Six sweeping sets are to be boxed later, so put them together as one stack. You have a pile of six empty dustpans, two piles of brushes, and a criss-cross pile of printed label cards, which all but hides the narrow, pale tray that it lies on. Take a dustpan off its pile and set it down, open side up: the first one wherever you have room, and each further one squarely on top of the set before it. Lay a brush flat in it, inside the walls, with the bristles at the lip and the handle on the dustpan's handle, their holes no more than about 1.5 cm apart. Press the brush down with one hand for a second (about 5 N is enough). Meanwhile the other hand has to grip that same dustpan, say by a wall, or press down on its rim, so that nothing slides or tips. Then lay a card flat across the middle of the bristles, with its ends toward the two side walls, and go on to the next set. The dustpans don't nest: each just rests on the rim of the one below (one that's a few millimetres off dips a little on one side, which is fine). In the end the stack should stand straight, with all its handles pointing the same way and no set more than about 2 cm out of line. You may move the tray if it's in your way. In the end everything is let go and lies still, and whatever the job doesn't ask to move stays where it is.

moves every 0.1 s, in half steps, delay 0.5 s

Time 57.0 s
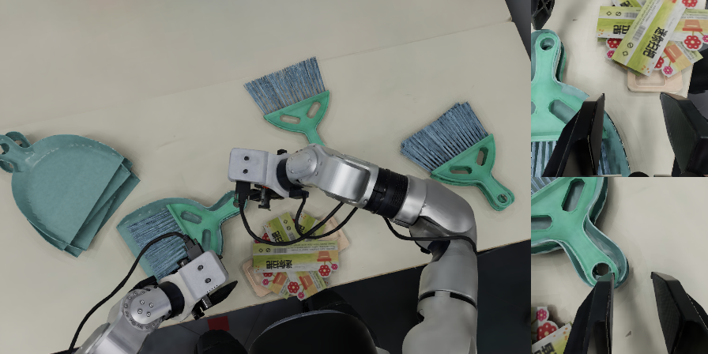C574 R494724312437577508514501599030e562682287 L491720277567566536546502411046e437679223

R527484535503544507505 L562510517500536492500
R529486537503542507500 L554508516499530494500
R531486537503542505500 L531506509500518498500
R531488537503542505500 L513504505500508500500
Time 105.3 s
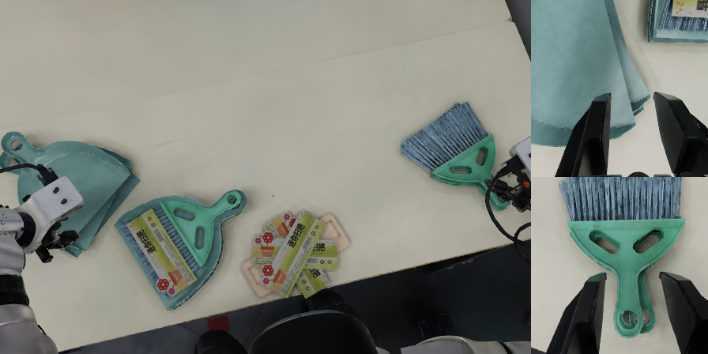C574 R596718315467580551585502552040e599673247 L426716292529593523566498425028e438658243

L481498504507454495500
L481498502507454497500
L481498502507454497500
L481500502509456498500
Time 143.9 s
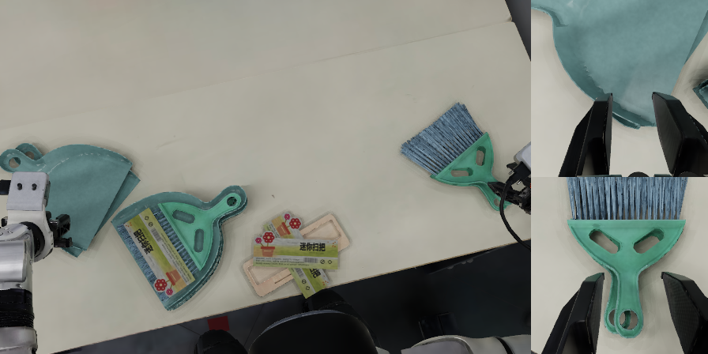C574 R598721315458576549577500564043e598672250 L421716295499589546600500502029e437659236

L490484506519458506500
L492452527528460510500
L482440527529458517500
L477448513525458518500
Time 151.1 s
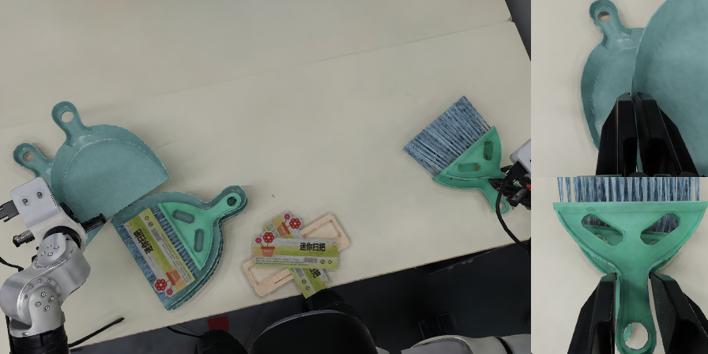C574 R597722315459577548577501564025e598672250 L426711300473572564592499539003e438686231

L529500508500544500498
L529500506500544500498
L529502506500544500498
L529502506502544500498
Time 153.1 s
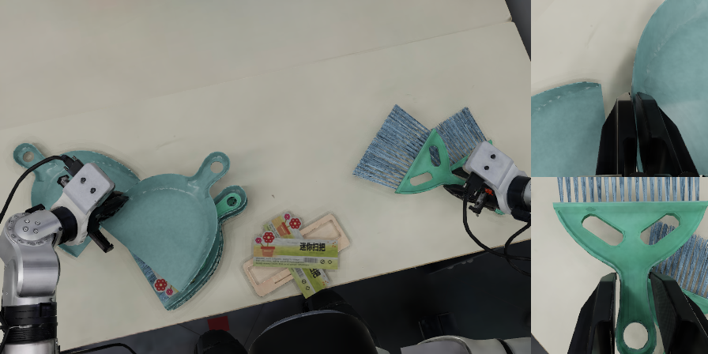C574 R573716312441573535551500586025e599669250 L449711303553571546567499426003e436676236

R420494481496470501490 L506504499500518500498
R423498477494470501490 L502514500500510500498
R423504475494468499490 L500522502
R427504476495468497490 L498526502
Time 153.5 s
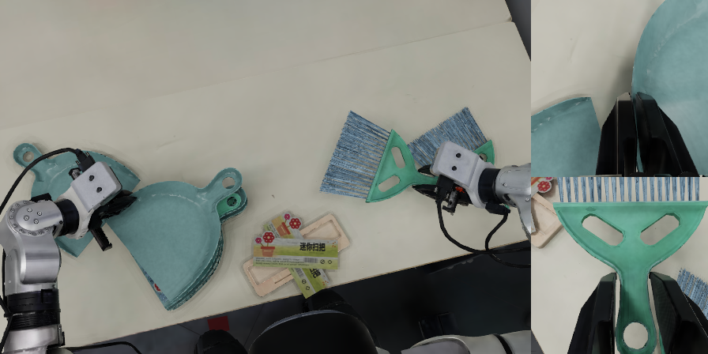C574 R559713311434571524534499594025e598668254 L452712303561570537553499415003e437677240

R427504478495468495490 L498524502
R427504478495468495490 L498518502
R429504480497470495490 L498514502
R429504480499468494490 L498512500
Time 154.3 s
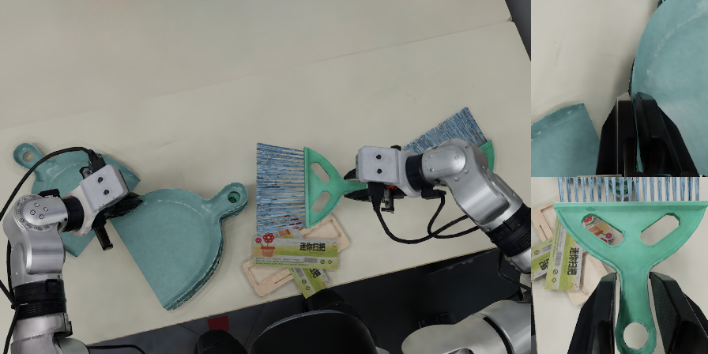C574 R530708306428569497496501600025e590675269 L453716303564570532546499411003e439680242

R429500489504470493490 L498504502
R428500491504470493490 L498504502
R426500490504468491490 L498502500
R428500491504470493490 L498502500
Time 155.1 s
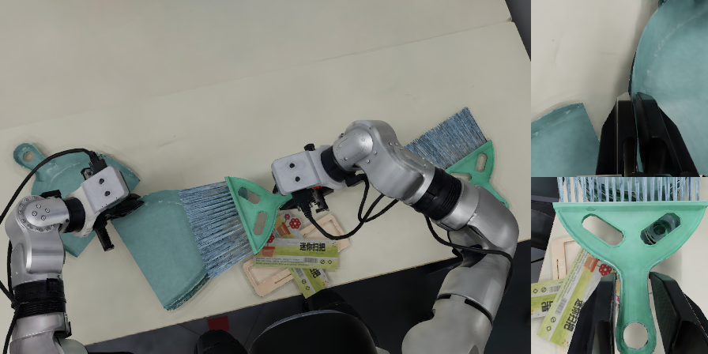C574 R503706300438573471460502591025e570678286 L453717303564570532546499411003e438679242

R467504491505494497490
R468502489504496499490
R473500494506498499490e480486506
R477498495506498499490e485484505
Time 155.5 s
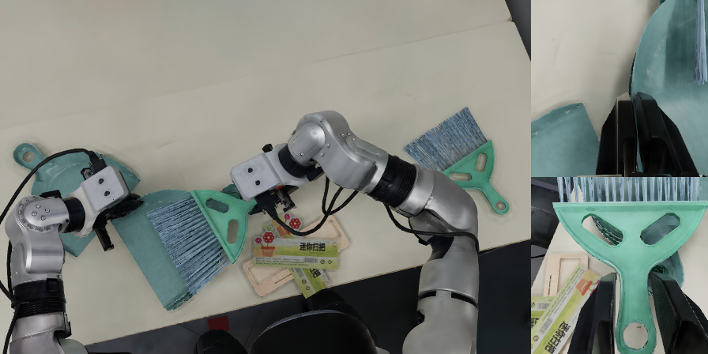C574 R494707299445575463447502585025e559677290 L453717303564570532546499411003e438679242

R475498491 Le498488502
R474498486 Le498488502
R476498489
R479494491504496501490
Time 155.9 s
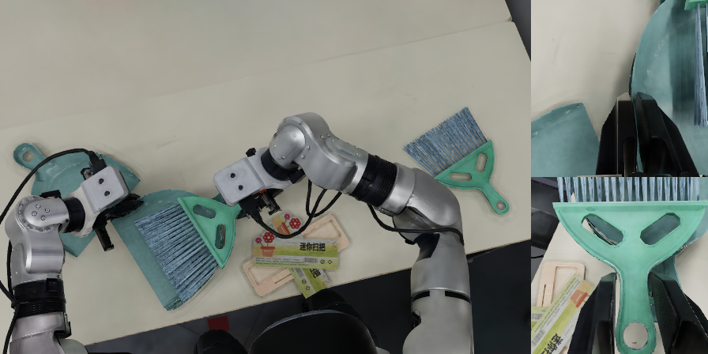C574 R490709298446576464446502584025e555677290 L453717303564570532546499411003e438679242

R485492495504496501490
R489490496504496501490
R489490496504494501490
R489490496504494501490
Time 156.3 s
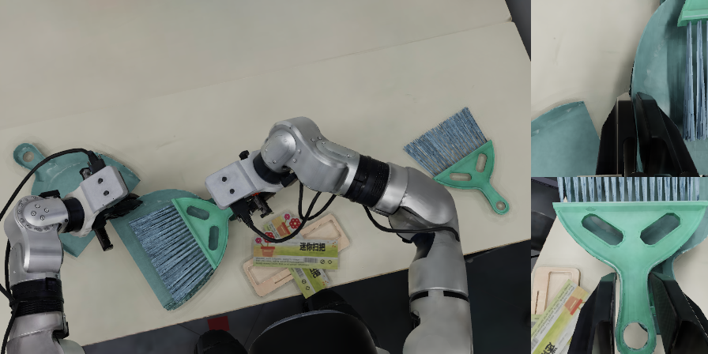C574 R487710297446576464446502584025e553676291 L453717303564570532546499411003e438678242

R489490496503494503490
R493494496
R497496497
hold
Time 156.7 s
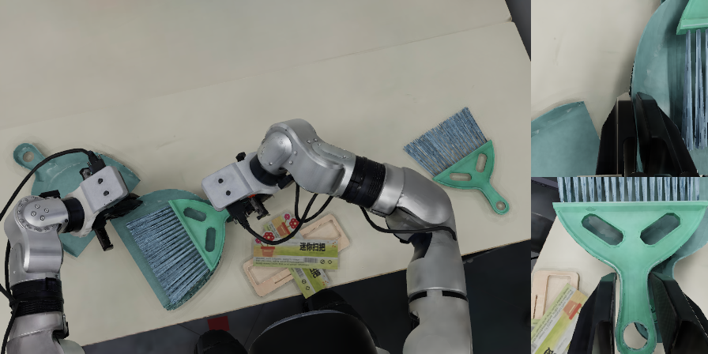C574 R487710297446576464447502585025e552676291 L453717303564570533546499411003e438677242

hold
hold
hold
R491506502 L500498500
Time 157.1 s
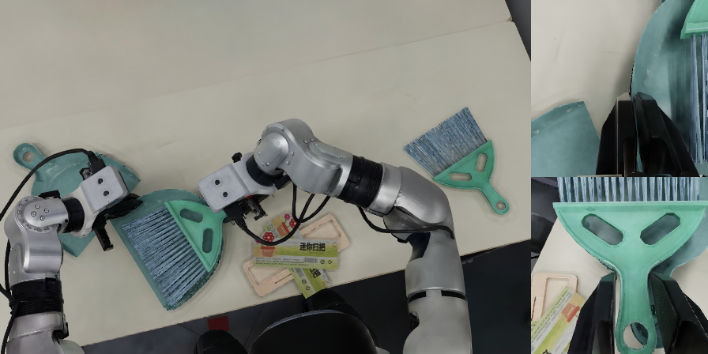C574 R485709296446576464445501583025e551676291 L453717303564570533546499411003e438677242

R485514505 L500496500
R483520511
R486524517500504502490
R491522514
R496522511
R501516506
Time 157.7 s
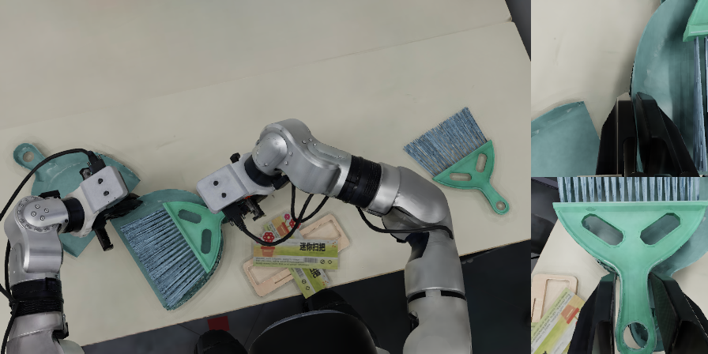C574 R484709296446576462444501583025e550676291 L453717303564570533546499411003e438677242

R502510502
R502508502500500498514
R502508500500500498508
R502506500500500498505
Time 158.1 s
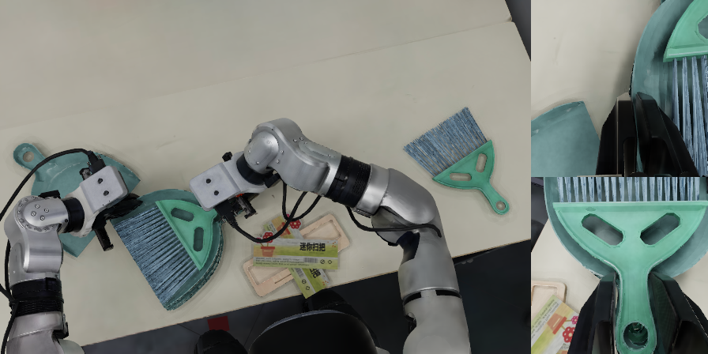C574 R481712298445575463445500583025e548677290 L453717303564570532547499412003e438677242

R502504500
R502504500
R502504500
hold
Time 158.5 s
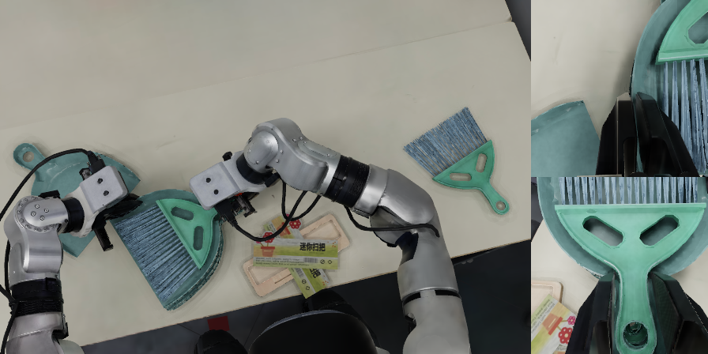C574 R481713298445575463444500583033e547678290 L453717303564570532547499412003e438677242

R498488498
R497474497
R482480490
R470492485
R467502481
R474504488
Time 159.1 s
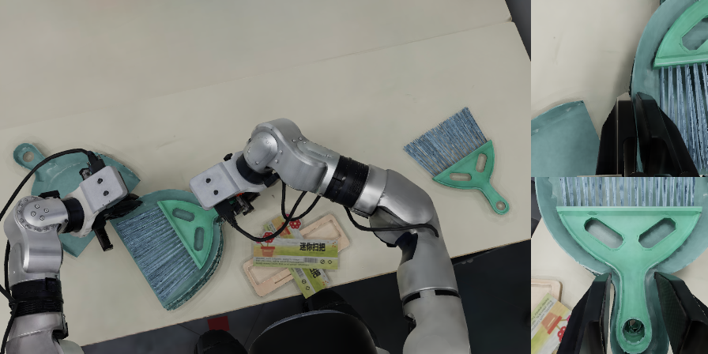C574 R481714298446576463445500583032e547677290 L453717303564570532547499412003e438677242

R485508495
R492512498
R498510502
R500512500498500500476
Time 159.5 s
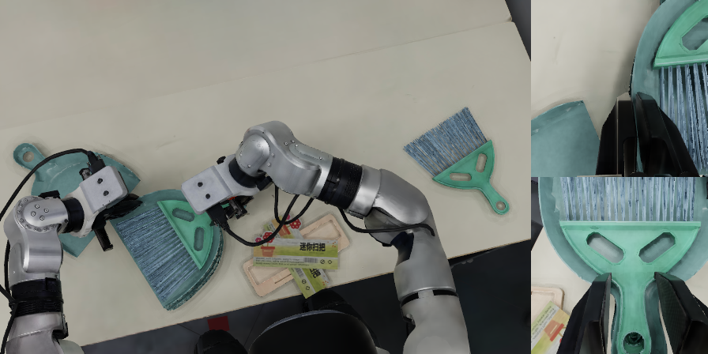C574 R478712296446576463444500583032e545677290 L453717303564570532547499411003e438677242

R500514500498500500476
R498512500500498500487
R500512500
R503514503
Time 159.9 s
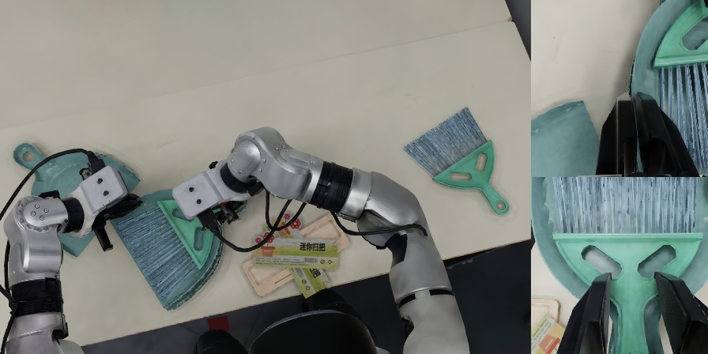C574 R476714295446576463445500583032e543678290 L453717303564570532547499411003e438677242

R503514503
R503512503
R503512503
R506512501
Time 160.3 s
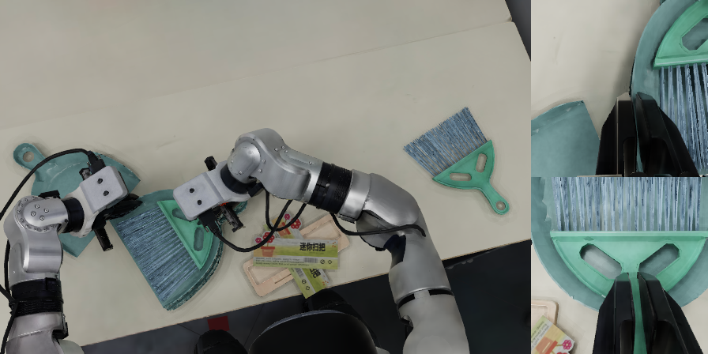C574 R476715295446575463444500583007e543678289 L453717303564570532546499411003e438677242

R505512503
R505512503
R506512501
R504510501
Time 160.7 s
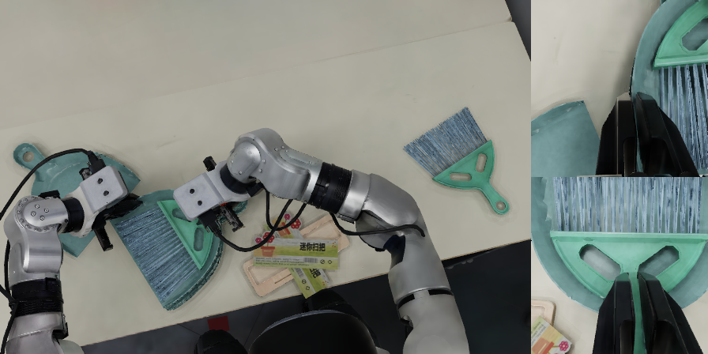C574 R476715295445575462443499582007e543678289 L453717303564570532546499411003e438677242

R506510501
R504510501
R504510501
R504510501
R506510501
R504510501
R504510501
R506510501
R504510501
R504510501
R504510501
R504510501
R502492500
R500476500
R512458503498506500500
R522442505499506506500
R545454508498514510506 L500502502500500500514
R560474507498520510506 L500500502500500500512
R570490507496524507500 L500502500500500500508
R568492507498524508506 L500502498
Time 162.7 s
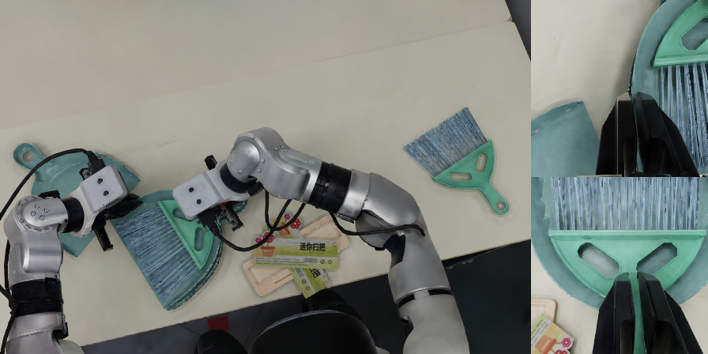C574 R477714296447577465445501584007e545678290 L453717303564570532546498411003e438677242

R568492508498526510506 L498500500
R569492511498526510500 L498498498
R540488506500516508500
R541490509500516508505 L502480498
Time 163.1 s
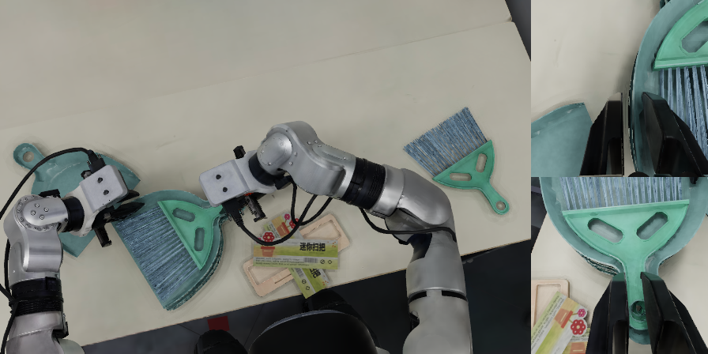C574 R488710299440575471457500590012e556678290 L453717303564570532546499411014e438677242

R553496511501520506505 L507462497
R574500518501526506500 L513450497500502502500
R541490509502514509500 L513466497
R539490510502514509506 L537482490497506505513
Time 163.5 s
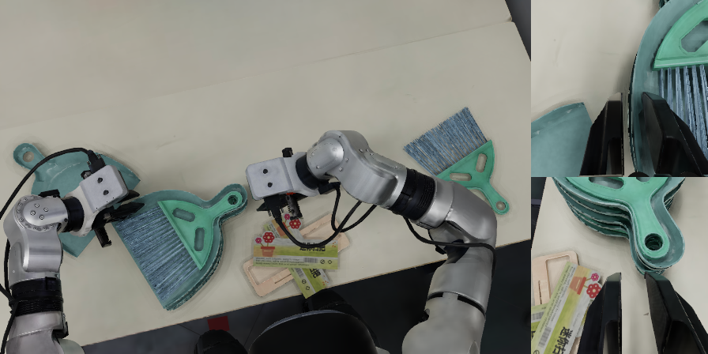C574 R501711302435574481472501596018e570680285 L453717303564570532546499411014e438676242

R548494512502518509506 L559490482494508511513
R571502520501526506500 L579488476493510515508
R544494514503518507500 L562494479493508513500
R544490516503518507506 L560500476491510514513
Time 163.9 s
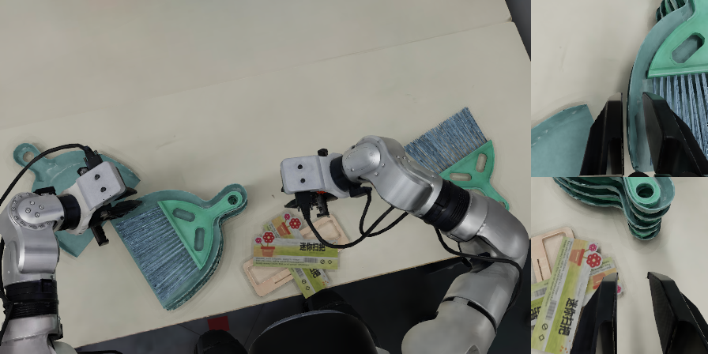C574 R512713304432573489485501599023e579680280 L454710303563571532546499411014e437674241

R554494516503520507506 L563502475490510516513
R571502520503526505500e535494450 L576504469490514518508
R547494518505520507500e522500464 L557508473491510514500
R551492521505520505505 L557510473492510517513
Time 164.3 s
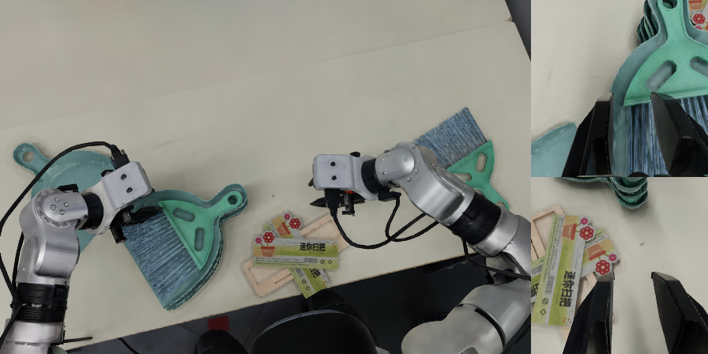C574 R523715306431572498498501600028e586679273 L464708300560575527541500409027e437671241

R564494524505524503505 L561512474491512521512
R581502524503528503500 L574514469491516525507
R549492519505520505500 L546516475492510519500
R551490521507520504505 L540520476492508519509
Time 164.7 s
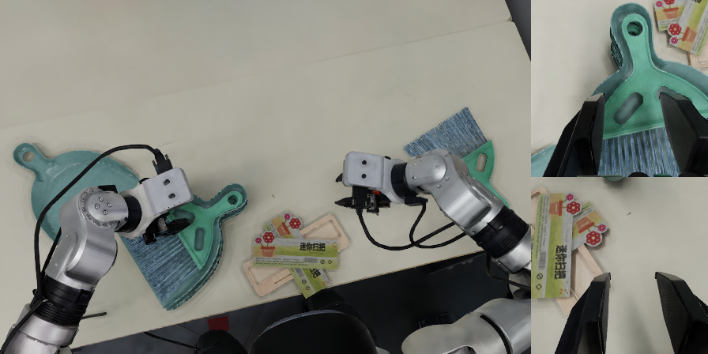C574 R533717307430571506511503599034e592678266 L476707296555581520534500406040e438669244

R561496519505522503505 L543522479494510519509
R580502519503528503500 L560522476495516523506
R555494520505520503500 L534520483496510520500
R555490520505520503500 L532524484496510520500
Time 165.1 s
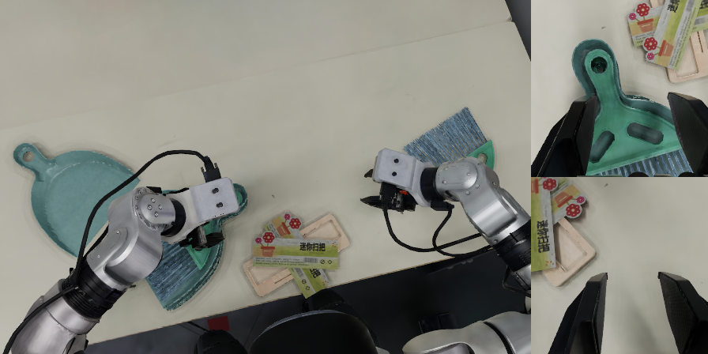C574 R545719310432571516525502597038e595676260 L487707292547587512526499403052e442669252

R566494518504524501500 L535528487497510522500
R584500516502530500500 L550532484499516524500
R558494517504520501500 L528524492500508520500e546488534
R558494517504520501500 L524528495500508520500e547488529
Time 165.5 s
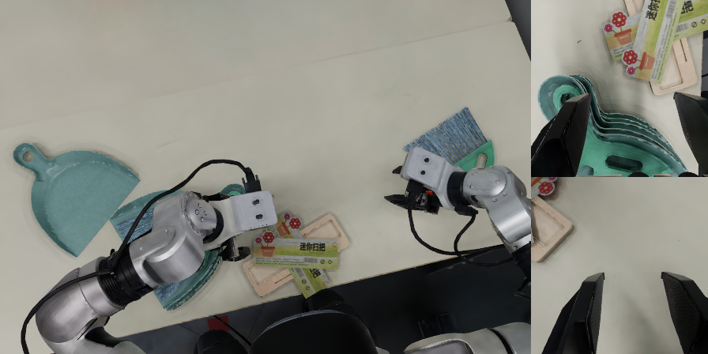C574 R556721312434571526538502593043e597675255 L497710288539592506517499402061e448669260

R567498512502522500500 L530536492497510522500
R586502510500530500500 L543544489497516524500
R561498509502522500500 L523532499500508518500
R559496509502520500500 L515526505502506517500
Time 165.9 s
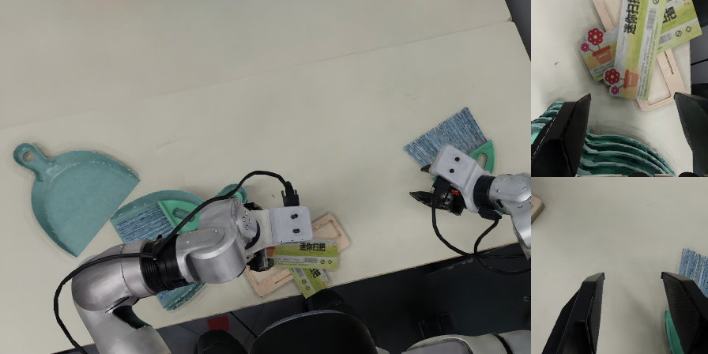C574 R567722314439572535550501586043e598674252 L504714286528596503509500400061e457670268

R560498507500520500500 L513524507503504513500e537488510
R567500504500522500500 L520522504503508513500e541484511
R557500502500520500500 L515522499500506510500
R547498502500516500500 L513520499500506508500
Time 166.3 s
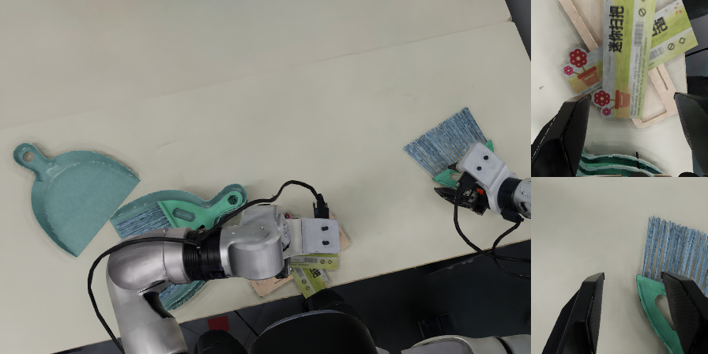C574 R579723315445572542562501579043e598674250 L511719283518598498500498400061e467669272

R538496502500512500500 L503512503503502507500
R533496501500510500500 L501504504
R526496502500508500500 L499502506e506478501
R522496501500508498500 L499502504e504474501
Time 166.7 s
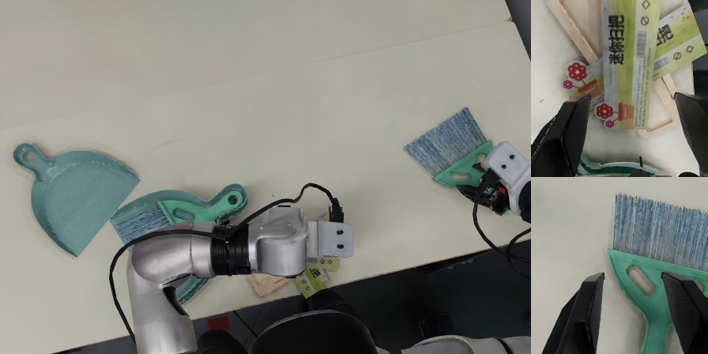C574 R587724315450572548569501572043e598674249 L514722284511599498496499400061e473667274

R522496501500506498500
R523498499500506498500 L498506498
R525498499500508498500 L499502504
R516498499 L499500506
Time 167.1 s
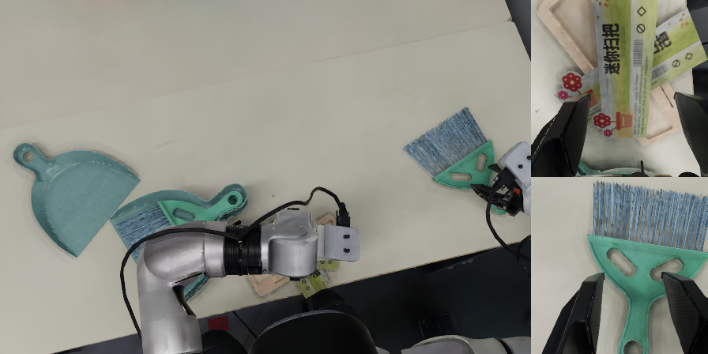C574 R593724315453573550574501568043e598675249 L515723284509600500495500400061e475667274

R512496501 L499498506e502480498
R508496500 L502498502e502482498
R506496499
R506496499
